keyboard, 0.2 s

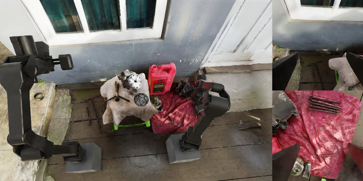R 367 890 440, 6 100 7, 27 5 -96, 86. L -367 470 443, -7 63 77, 99 -1 10, 86. Camera 762, -2 85 52, 100 2 0

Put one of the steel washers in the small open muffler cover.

R> d11 f36 s6 k4 e7 j3
